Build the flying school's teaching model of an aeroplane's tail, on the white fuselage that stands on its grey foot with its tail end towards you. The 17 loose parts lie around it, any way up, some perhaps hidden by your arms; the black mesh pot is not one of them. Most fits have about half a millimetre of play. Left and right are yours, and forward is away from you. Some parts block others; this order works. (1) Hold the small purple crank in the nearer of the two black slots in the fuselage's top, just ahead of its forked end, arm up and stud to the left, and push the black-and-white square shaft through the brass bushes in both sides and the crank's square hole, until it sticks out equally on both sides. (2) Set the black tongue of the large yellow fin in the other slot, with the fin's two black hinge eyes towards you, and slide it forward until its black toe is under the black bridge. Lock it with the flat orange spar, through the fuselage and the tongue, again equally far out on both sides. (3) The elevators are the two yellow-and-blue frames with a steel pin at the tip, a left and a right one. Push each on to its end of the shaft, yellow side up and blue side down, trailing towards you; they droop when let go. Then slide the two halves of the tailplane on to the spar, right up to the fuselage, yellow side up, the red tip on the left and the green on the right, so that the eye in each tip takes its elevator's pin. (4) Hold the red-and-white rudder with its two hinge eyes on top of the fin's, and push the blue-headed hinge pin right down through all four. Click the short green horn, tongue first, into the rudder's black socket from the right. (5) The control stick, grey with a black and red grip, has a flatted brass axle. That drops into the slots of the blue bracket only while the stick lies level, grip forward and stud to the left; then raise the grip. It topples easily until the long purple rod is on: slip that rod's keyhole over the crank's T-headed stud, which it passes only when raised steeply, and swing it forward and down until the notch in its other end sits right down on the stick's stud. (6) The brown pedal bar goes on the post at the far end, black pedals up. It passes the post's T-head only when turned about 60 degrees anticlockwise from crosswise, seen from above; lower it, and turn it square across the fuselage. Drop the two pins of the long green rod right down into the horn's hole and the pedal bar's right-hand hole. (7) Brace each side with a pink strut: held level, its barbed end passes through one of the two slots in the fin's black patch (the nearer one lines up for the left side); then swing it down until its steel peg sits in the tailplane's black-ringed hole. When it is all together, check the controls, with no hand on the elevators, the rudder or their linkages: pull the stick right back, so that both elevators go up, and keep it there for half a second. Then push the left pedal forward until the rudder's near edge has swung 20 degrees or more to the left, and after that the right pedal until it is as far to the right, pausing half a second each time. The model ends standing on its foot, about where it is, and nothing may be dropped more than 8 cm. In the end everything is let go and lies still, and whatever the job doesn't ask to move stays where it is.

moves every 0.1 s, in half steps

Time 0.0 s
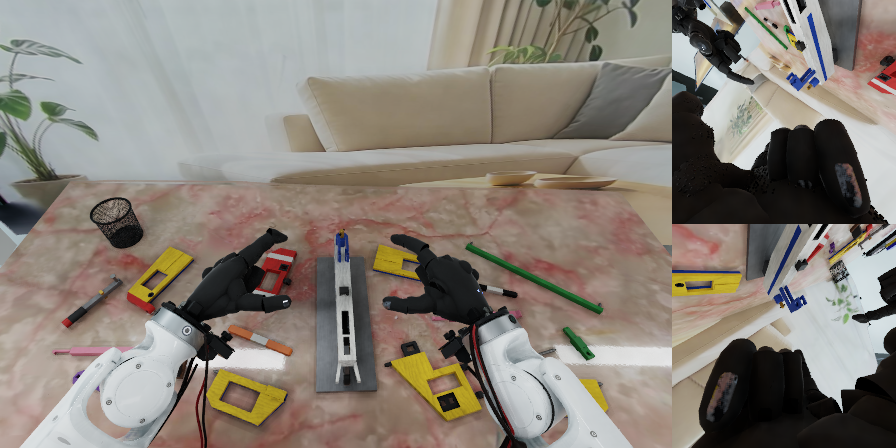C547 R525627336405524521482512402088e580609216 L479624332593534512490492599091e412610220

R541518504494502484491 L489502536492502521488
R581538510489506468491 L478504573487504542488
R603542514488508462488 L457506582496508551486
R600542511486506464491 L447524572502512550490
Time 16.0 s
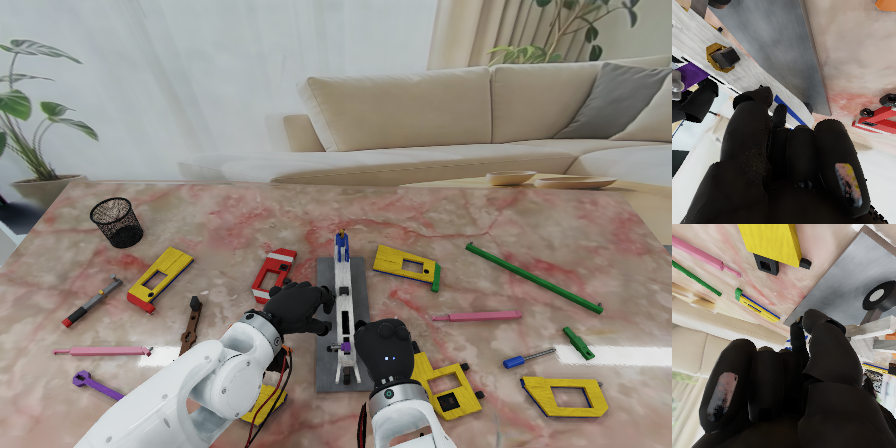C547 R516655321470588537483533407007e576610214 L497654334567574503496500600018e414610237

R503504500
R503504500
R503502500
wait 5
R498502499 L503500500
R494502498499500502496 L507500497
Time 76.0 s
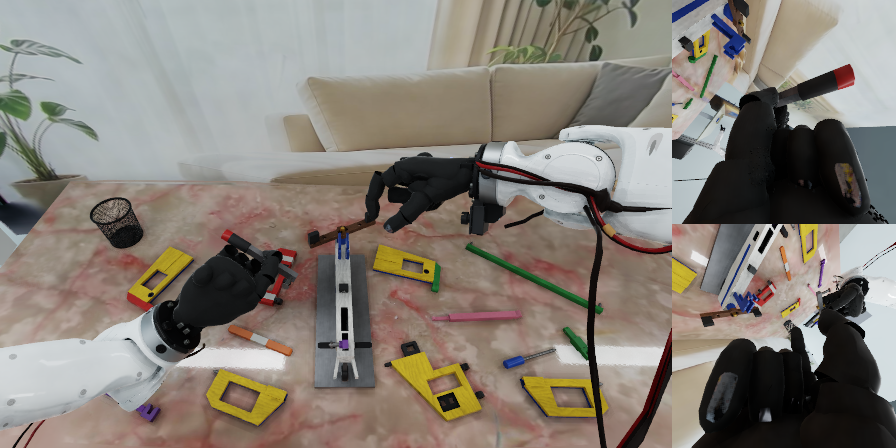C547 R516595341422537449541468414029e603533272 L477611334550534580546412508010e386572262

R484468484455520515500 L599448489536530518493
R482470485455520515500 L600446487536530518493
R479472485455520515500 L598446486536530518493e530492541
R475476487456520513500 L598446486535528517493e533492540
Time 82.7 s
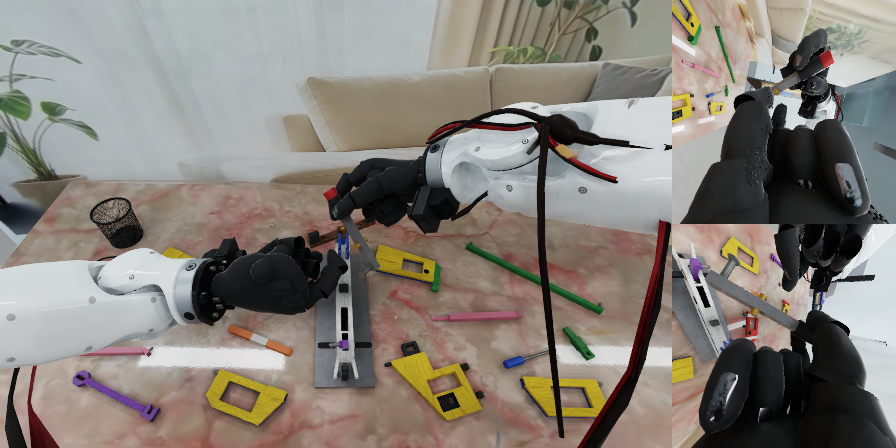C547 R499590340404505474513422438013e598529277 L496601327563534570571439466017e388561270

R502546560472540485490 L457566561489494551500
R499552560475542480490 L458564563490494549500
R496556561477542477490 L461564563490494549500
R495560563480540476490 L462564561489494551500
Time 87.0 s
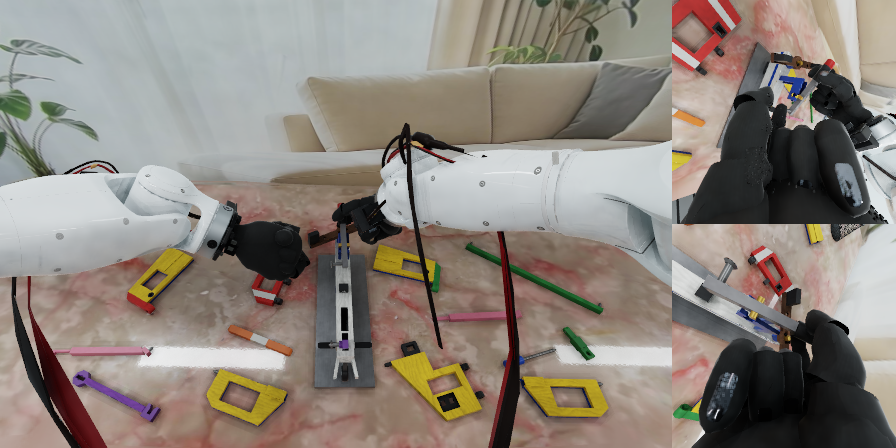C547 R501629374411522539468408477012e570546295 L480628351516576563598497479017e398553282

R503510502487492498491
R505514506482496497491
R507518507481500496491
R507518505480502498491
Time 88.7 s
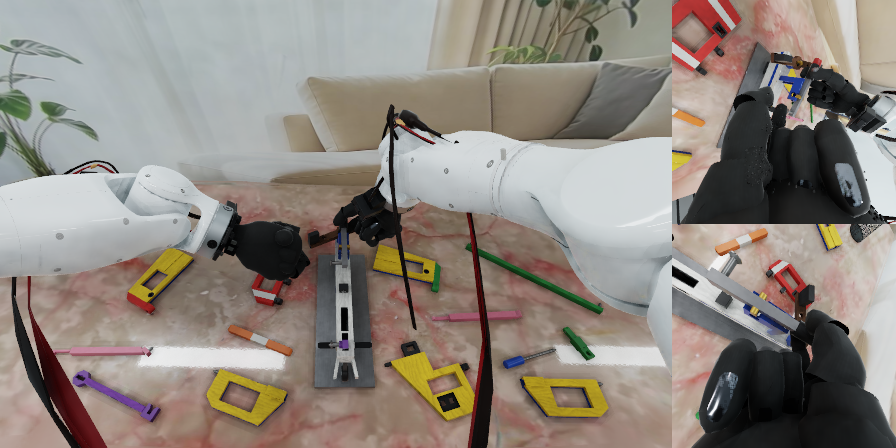C547 R501634375410532529467406501012e558552297 L480628351516576563598497479017e398553282

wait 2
R500502500501500498491
R500504500501502496491
R500506500499502494491
R498508499498502496491
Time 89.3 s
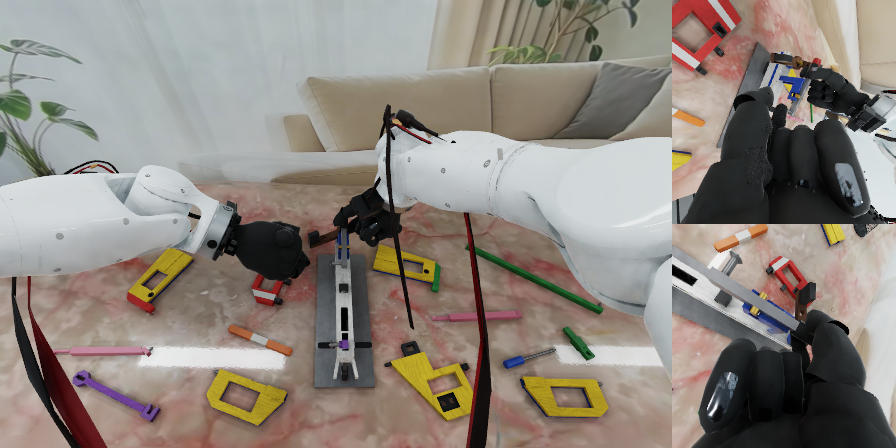C547 R501635375411535530464407502012e557552297 L480628351516576563598497479017e398553282

R500506497
R499506494
R500504497
R500506497e490494500
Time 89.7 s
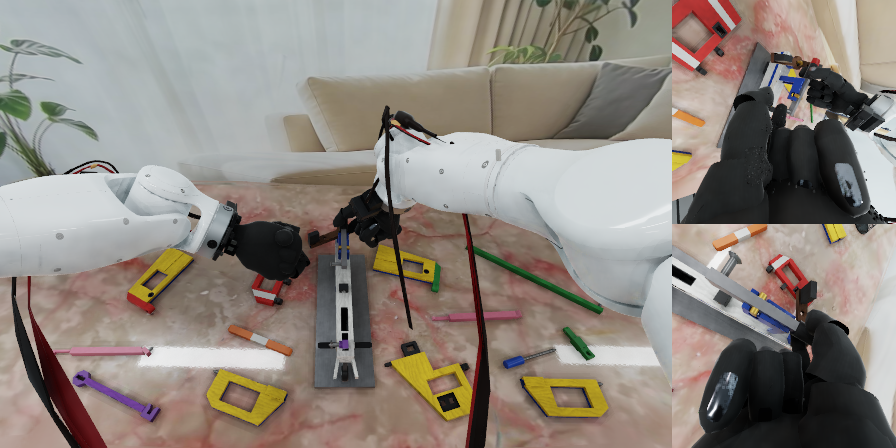C547 R501636375411535531464407502012e557552297 L480628351516576563598497479017e398553282

R500508497503500500491e496490502
R501508498507498497491
R500504497513498499491
R500504497517500500491
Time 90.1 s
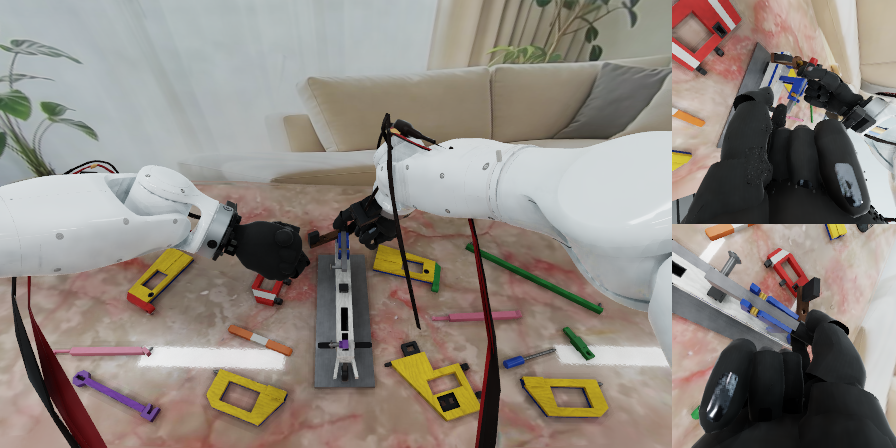C547 R501637375412533533463407495012e558550297 L480628351516576563598497479017e398553282

R501500496510500500491
hold
hold
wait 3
R501500498500500500514 L465516480494488484500
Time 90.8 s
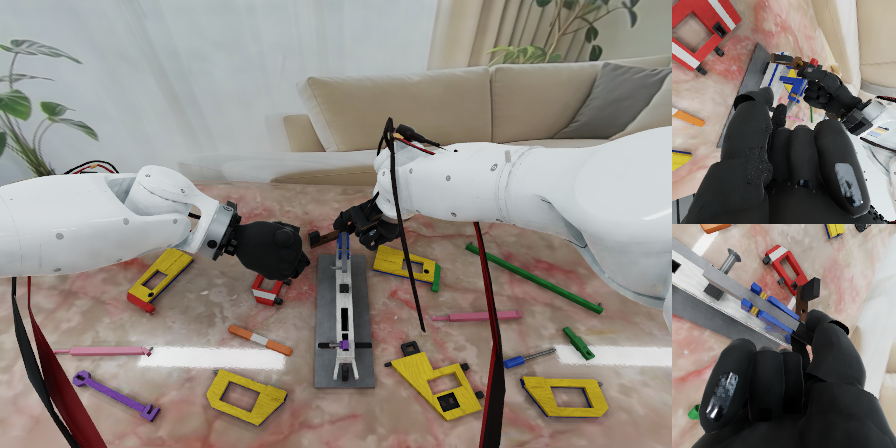C547 R501637375412532534463407492011e560549297 L479628351517576563598495480017e397554280

L430532460490476469500
R501498498501502498509 L405544443481470465500
R500496503 L413538436476472461500
R502488501505506496500 L414532437474472464506
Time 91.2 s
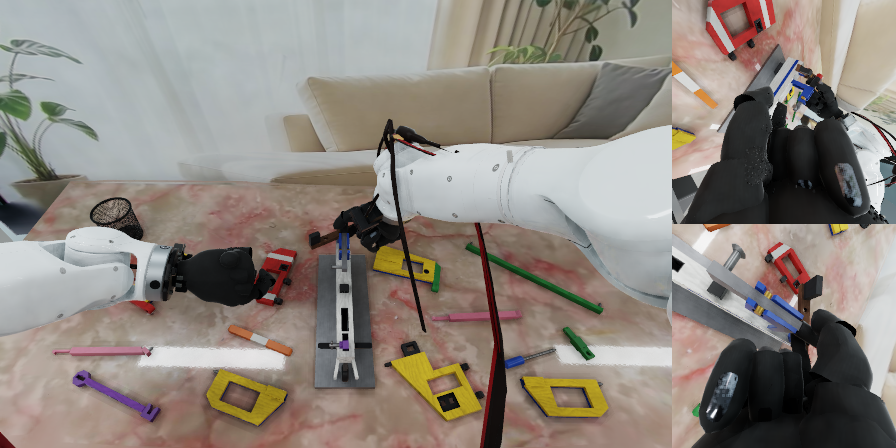C547 R502637374413534536461408492019e561548297 L463635340526578557595468501018e385559267

R506482502509508494500 L413534439471470468506
R498468496523504499500 L416528439470468469505
R496462492535500503500 L417528434469468471500
R494462481535498503500 L416526431467468474500
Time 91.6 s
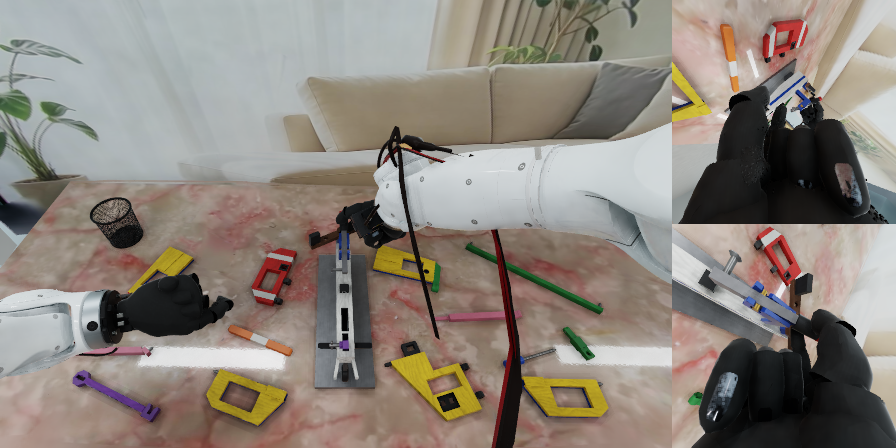C547 R503632374415528544459412477019e568544295 L446639328532582546581451531023e378561254

R494466477535498503500 L415528430466466479500
R495470472537500504500 L416524431467466484505
R497474469535500503500 L419524428466466489505
R497480466536498501500 L419520431467466494500
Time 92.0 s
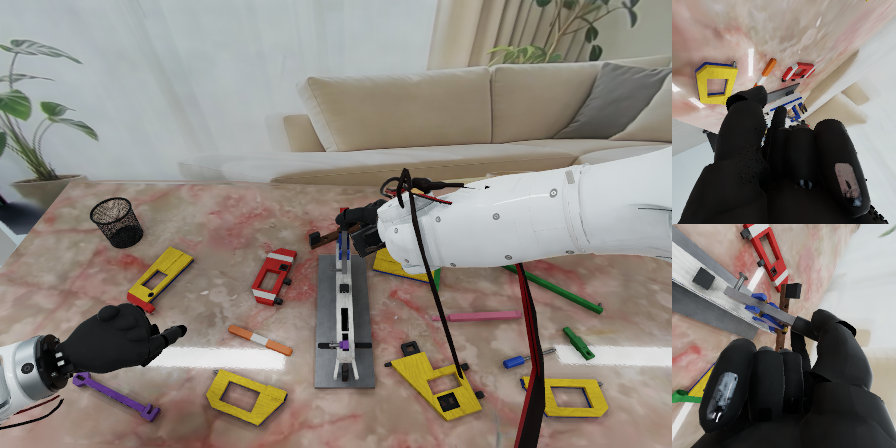C547 R503626369415514550460421453019e575542293 L428644315531588535564453561027e373557241

R497482466536500501500 L417520430467468499500
R497494476519500501500e516514494 L418516432469468503500
R496502488e511512495 L417516434469468505500
R498504496 L418512435469472510500
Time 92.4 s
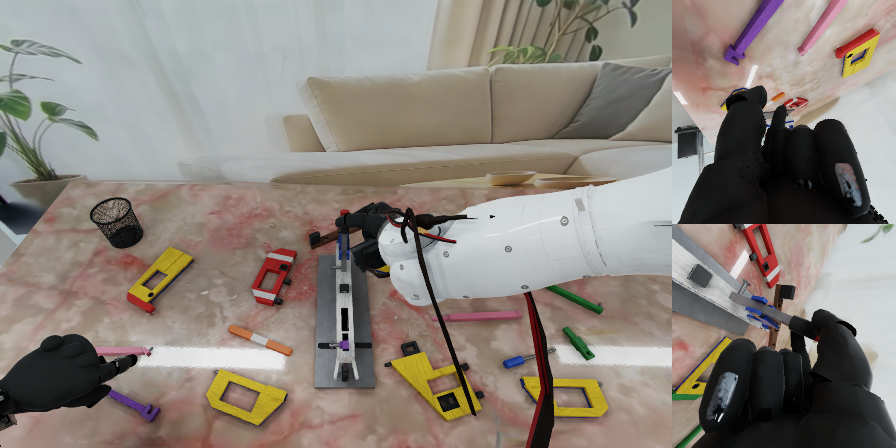C547 R503624366414507551460428443020e577543292 L411648302522596519549472583027e371550228

R498504496 L417510434466476513500
R498504496 L415502440463480511500
R498504496 L414496449460482511500
R498502496 L447494478478490507500e502474487
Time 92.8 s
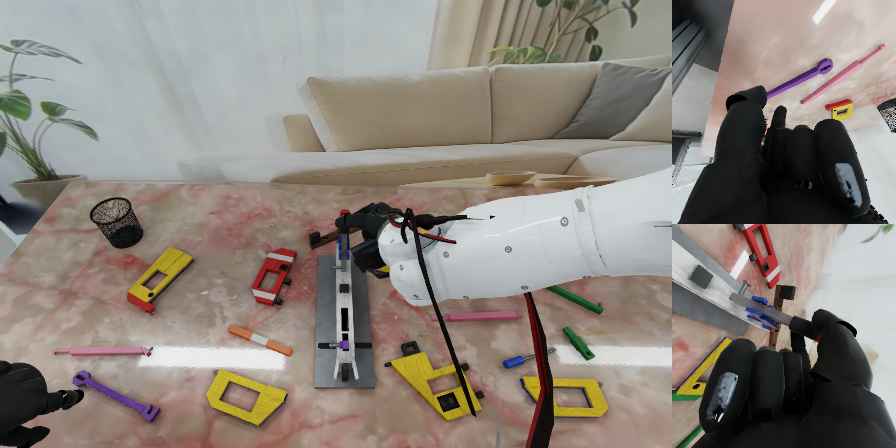C547 R503624366414507551460428444020e578543292 L395649290513599496538499592027e371543218

R498502496 L483492500e499486504
R498502496
hold
hold
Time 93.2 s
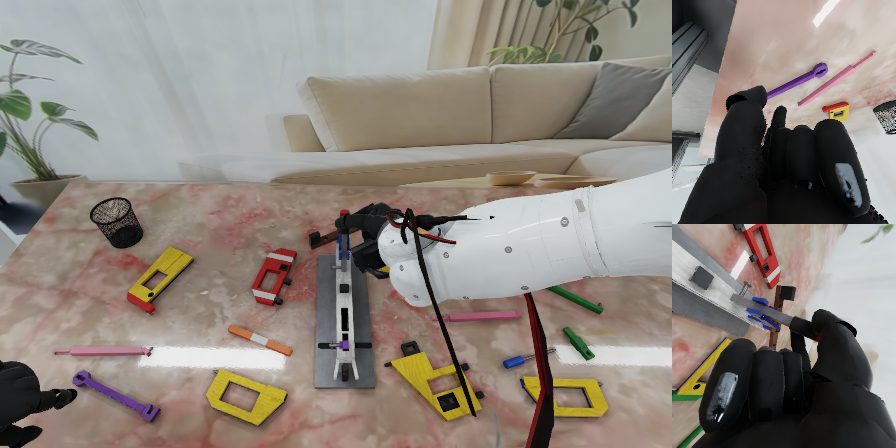C547 R503624366414507551460428444020e578543292 L394649290513599495538500593027e371543219

hold
L516518519
L531536536
L528528527
L523530526
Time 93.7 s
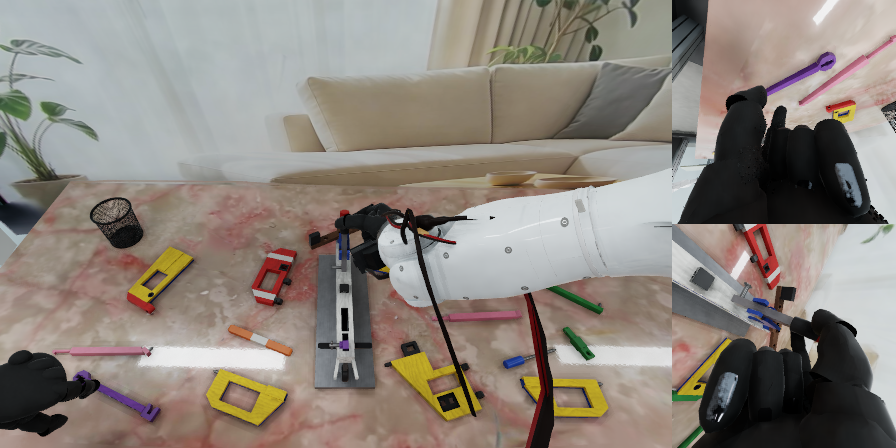C547 R503624366414508551460428444020e578543292 L398654295513599495538499593027e370547224

L528540537
L526530526
L523532523500500500496
L525542530
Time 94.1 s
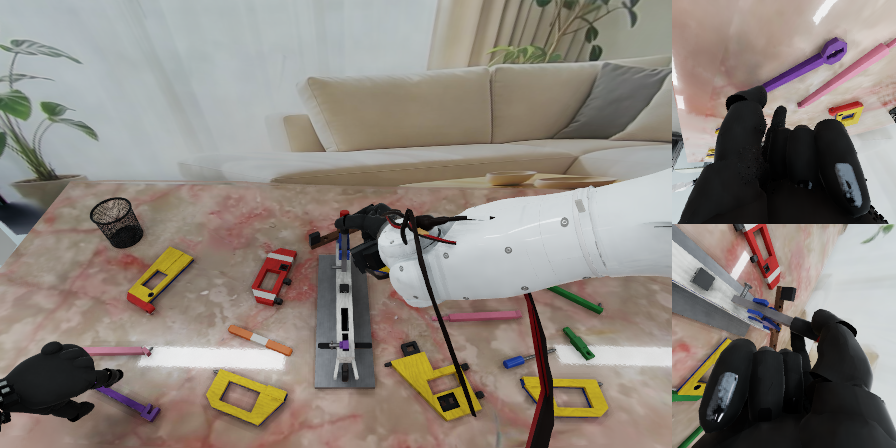C547 R503624366414508551460428444020e578543292 L403661302513599496537499593027e371552231

L527546521
L511544508
L501542498
L502540497
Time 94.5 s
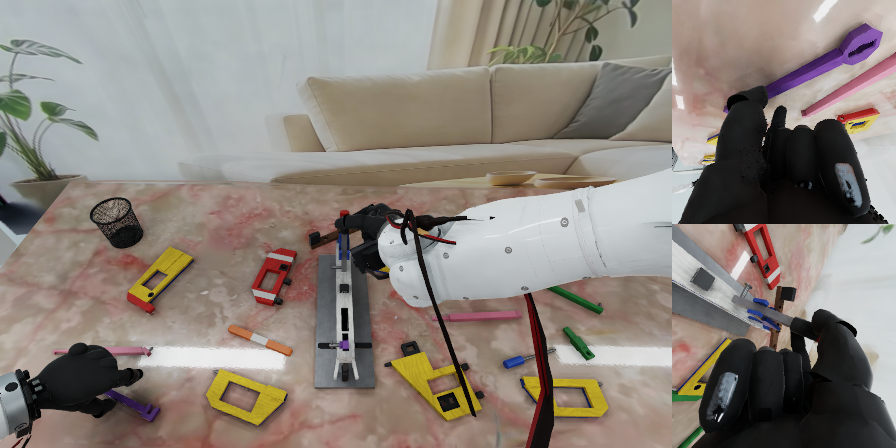C547 R503624366414508551460428444020e578543292 L406669305514599496538499593026e372558238

L501526496499500502492
L500512497499500502492
L498506499500500500490
L498506499500500500493
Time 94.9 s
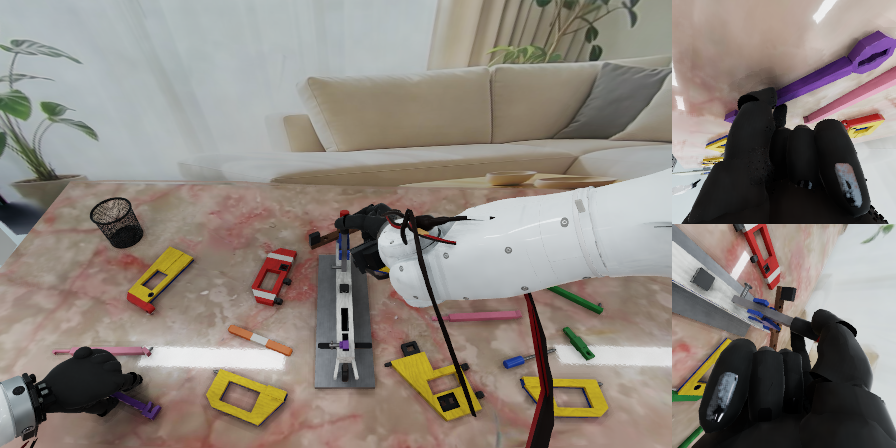C547 R503624366414508551460428444020e578543292 L406671304513599496538499593011e373560239

L500504497500500500490
L500502497500500500493
L498502499499500502495
L498502499499500502495
L498502499499500502495
L498472499
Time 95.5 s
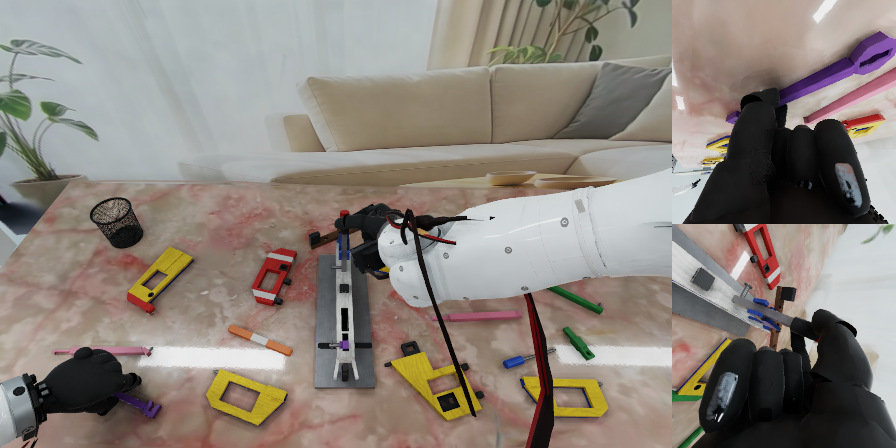C547 R503624366414508551460428444020e578543292 L406671304513599495538500592008e373560239

L498442499
L501452506
L503478507
L502496501
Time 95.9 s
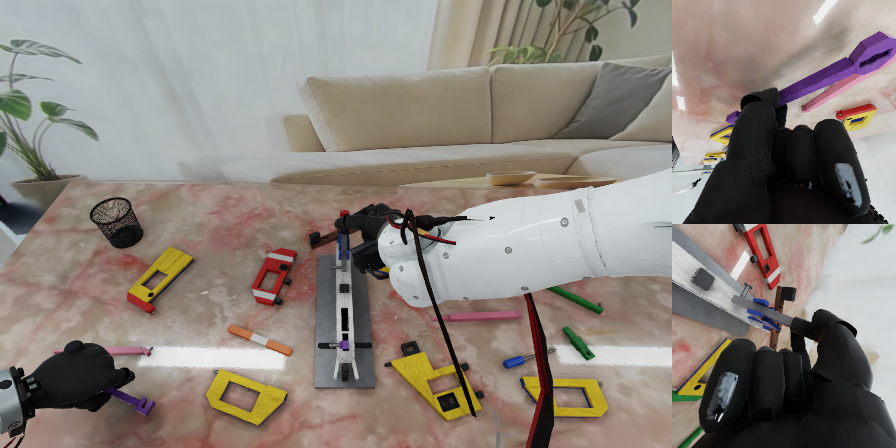C547 R503624366414508551460428444020e578543292 L406665304513599495538500593008e372556235

hold
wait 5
L541480512492490477495
L582460523484482457495
L600452531481482450495
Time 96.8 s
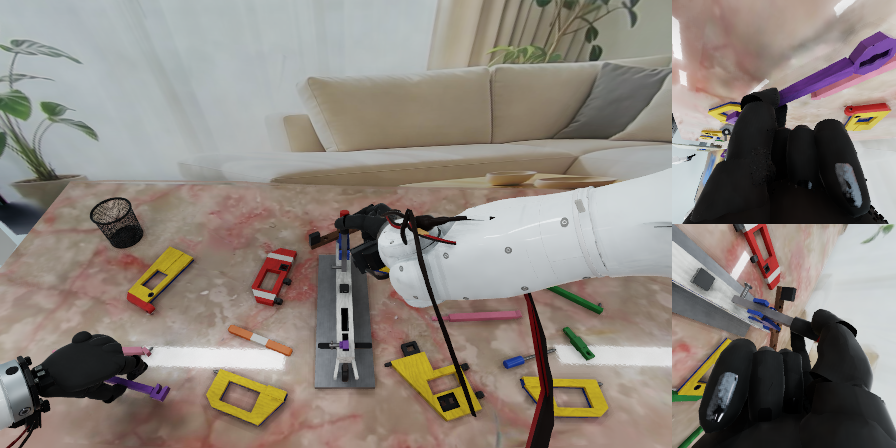C547 R503624366414508551460428444020e578543292 L416659307533594489529501596008e372556237

L600454529481482450495
L598456527483482451495
L601456527481482450495
L600456524480482449495
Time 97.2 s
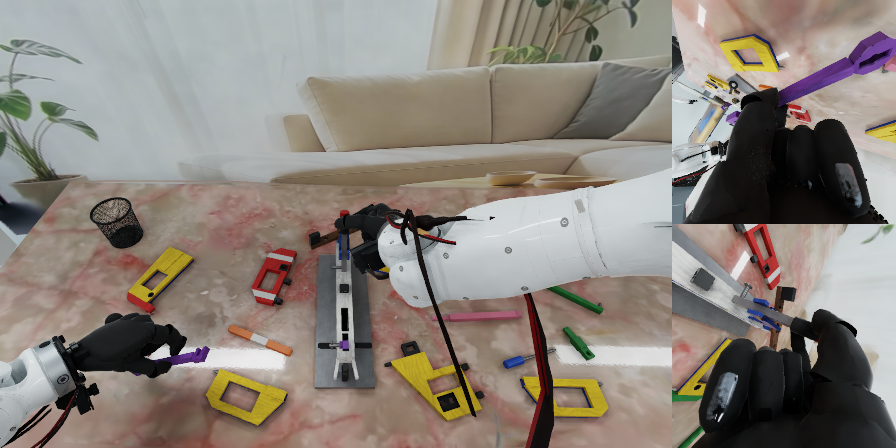C547 R503624366414508551460428444020e578543292 L436649313567573485515506599008e374560241

L602458523481482450495
L600458521481482450495
L603458521480482449495
L603458521480482449495e519546521
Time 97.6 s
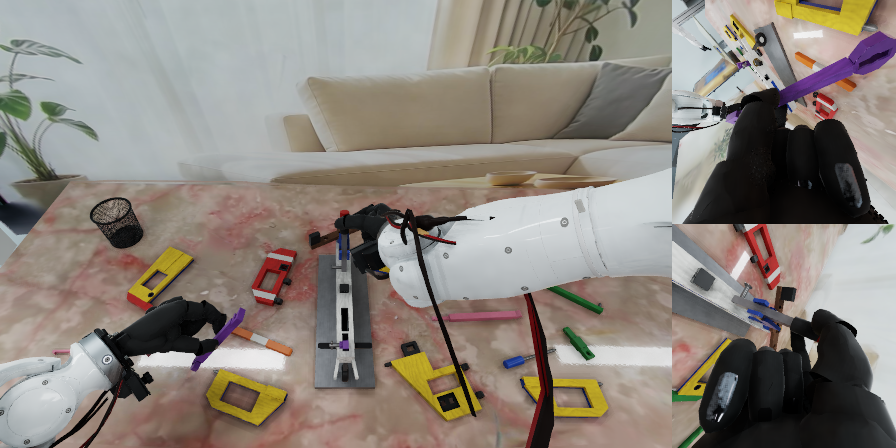C547 R503624366414508551460428444020e578543292 L455640319590542489504517598008e377566247

L604456519480482449495e523550519
L601458520480482449495
L603456521481482450495
L601458520483482451495
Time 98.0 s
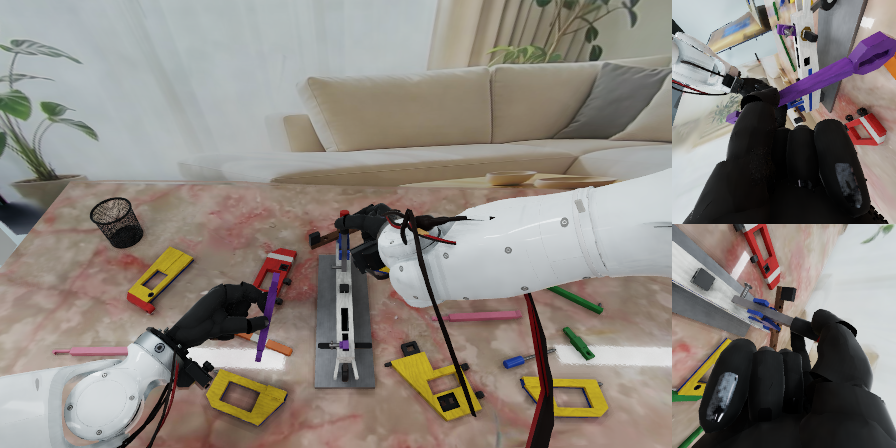C547 R503624366414508551460428444020e578543292 L475631324600506500498530595008e383576252

L599460516482484453495
L582476509487490469495
L569488502495496487495
L536500501
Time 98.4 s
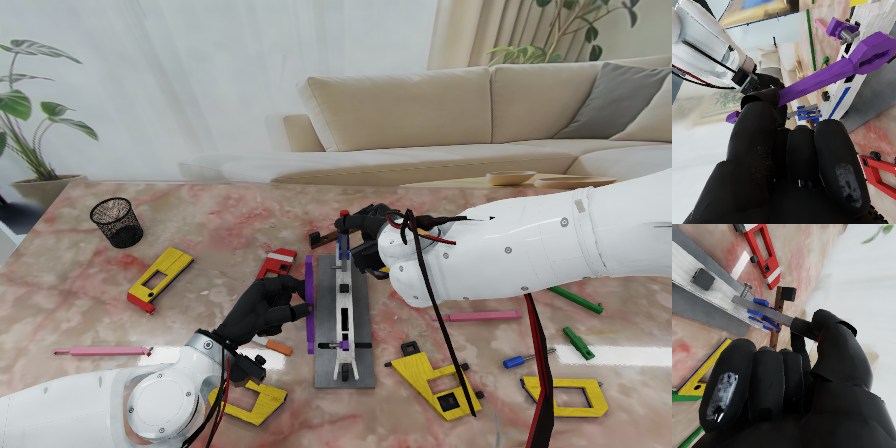C547 R503624366414508551460428444020e578543292 L490626326599488506499537593008e390584257

L513502499e506514495
L499504502e501508491
L498504499
L500504500
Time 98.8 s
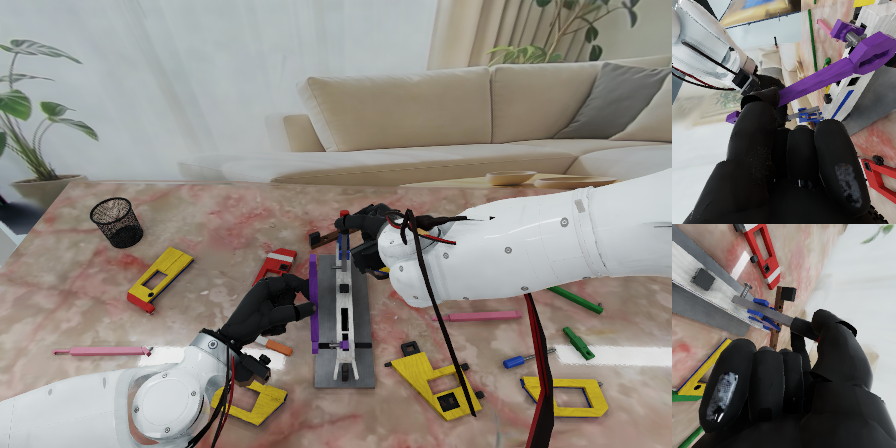C547 R503624366414508551460428444020e578543292 L491626326599487507498537593008e390585256

L500504500
L500504500
hold
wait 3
L509498501
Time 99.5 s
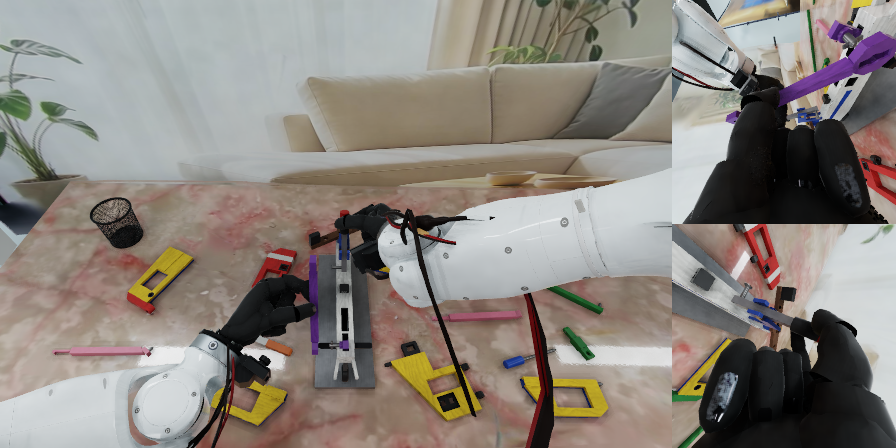C547 R503624366414508551460428444020e578543292 L491627326599488507498537593008e391585256

L516498502503502500495
L520496502
L519496504
L518496503
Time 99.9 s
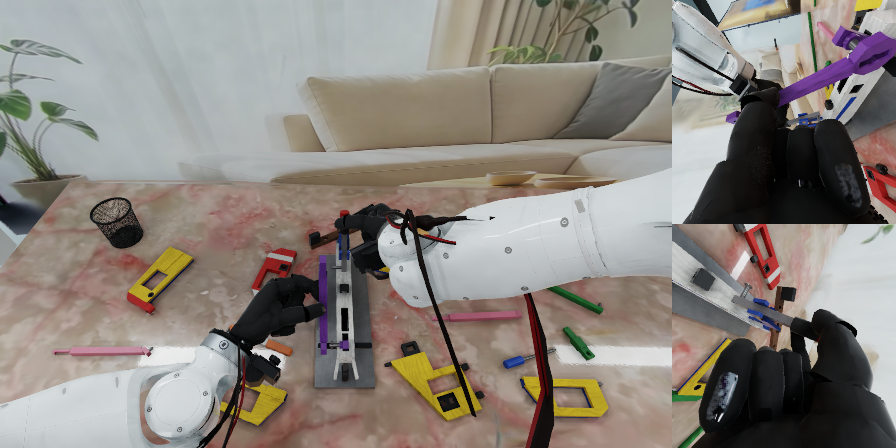C547 R503624366414508551460428444020e578543292 L495626326599487506499537593008e393587258

L512496504
L509496504
L510496502
L510496502
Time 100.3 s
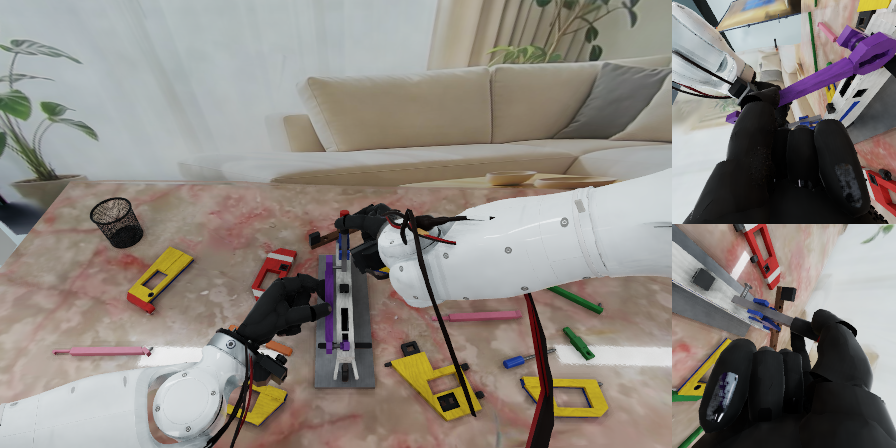C547 R503624366414508551460428444020e578543292 L497626327599487506499537593008e394588258

L510498502
L512498501
L512496501
L512496501
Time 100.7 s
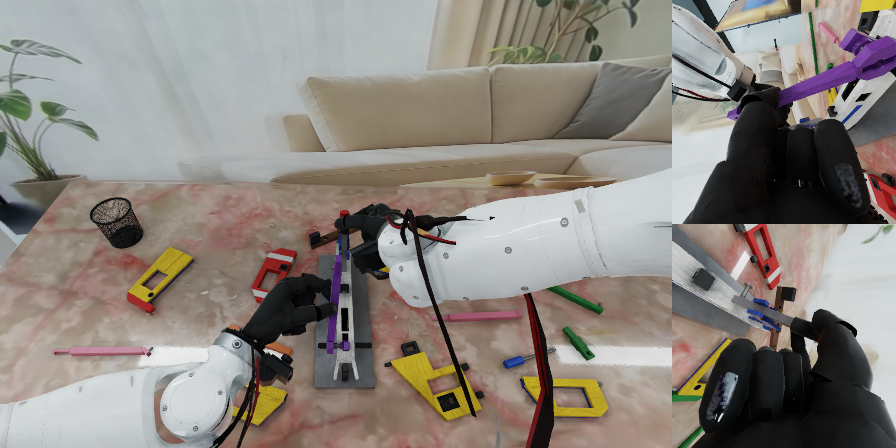C547 R503624366414508551460428444020e578543292 L499626327599487506499537593008e395589259

L512498501
L507498500
hold
hold
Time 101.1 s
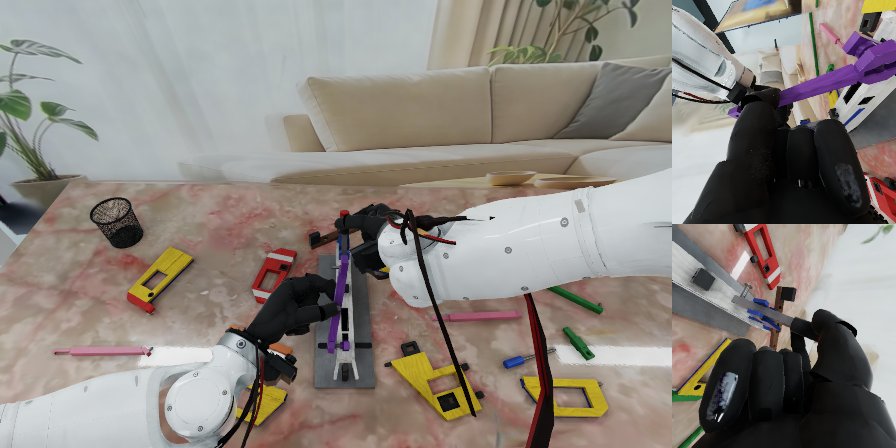C547 R503624366414508551460428444020e578543292 L500626327599487506499536593008e396589259

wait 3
L493498500501500491495
L487498501502500484495
L486504500500500483496
L493504500499500487496
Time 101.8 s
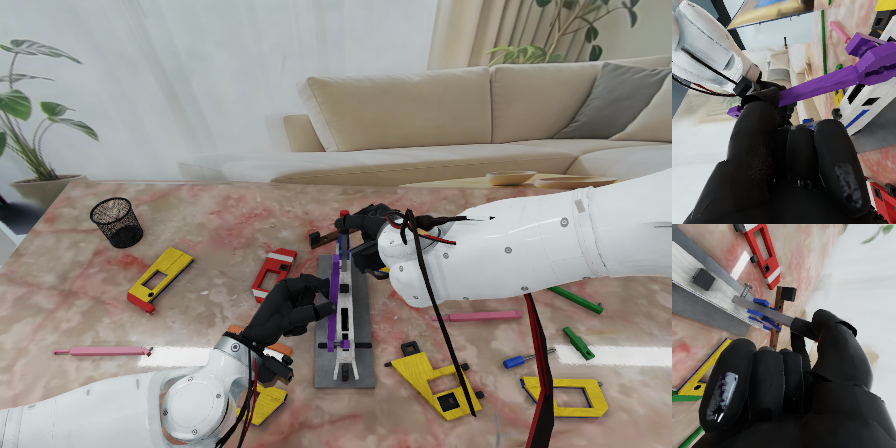C547 R503624366414508551460428444020e578543292 L498626327597478506503535593008e397590259

L498504499500498490496
L506502499
L510502500
L509500501
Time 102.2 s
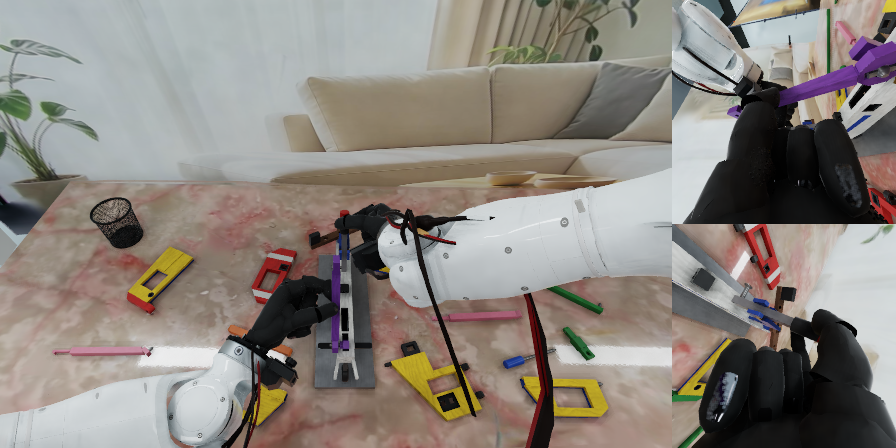C547 R503624366414508551460428444020e578543292 L499626327596474506503535593008e398592259

L509500501
L504500501
hold
hold
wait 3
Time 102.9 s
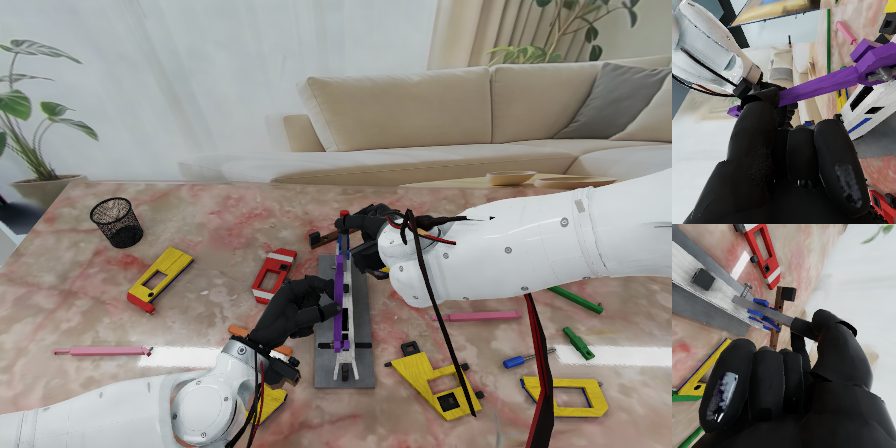C547 R503624366414508551460428444020e578543292 L500626327596474506503535593008e399592259

L499508512484500498496
L499514522470500498496
L499510526467502499496
L497510525464502499496
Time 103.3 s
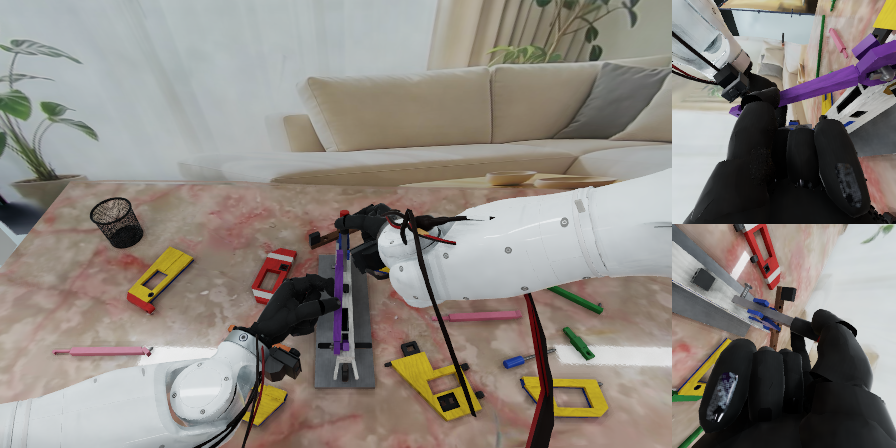C547 R503624366414508551460428444020e578543292 L500629331596475512504555583008e398590260

L497512525464502499496
L498512523467500499496
L497514522467500499496
L497516522466500500496
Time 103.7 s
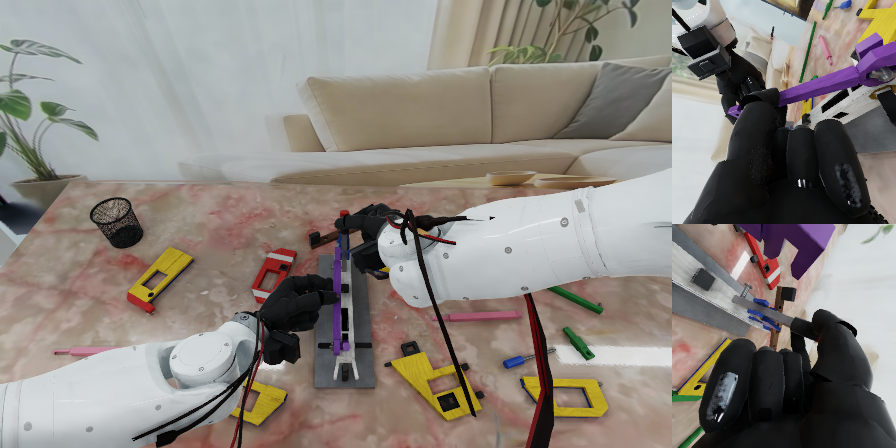C547 R503624366414508551460428444021e578543292 L500634335596478519504576565008e397588262

L496518519466500500496
L496518519467500499496e502500504
L497520518467500499496e505502503
L497522518468500500496
